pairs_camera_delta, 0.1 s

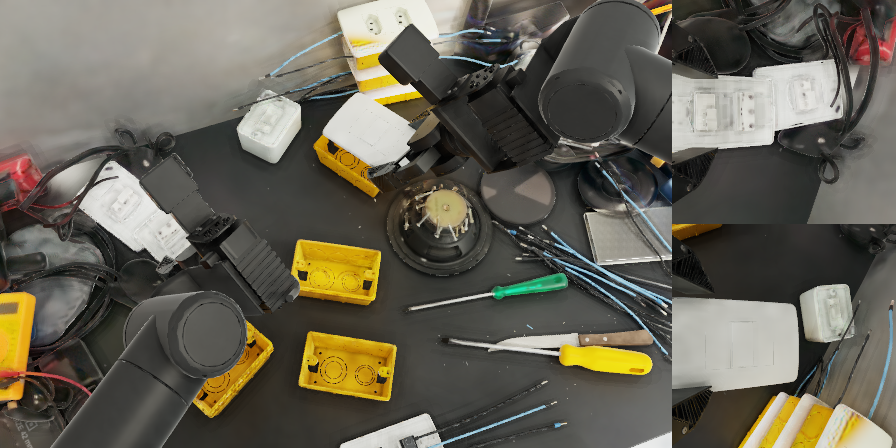R 77 -95 880, -40 7 92, 61 -72 32, 81. L -186 29 883, -41 -5 91, 72 -64 29, 65. Camera 865, 0 -40 -92

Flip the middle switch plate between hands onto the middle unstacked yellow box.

R: position x=-19 y=-4 z=+15 rotation rx=-0.2 ry=+0.0 rz=-0.1 grip=-12 | L: position x=-2 y=+6 z=+14 rotation rx=-0.1 ry=+0.0 rz=-0.2 grip=-3
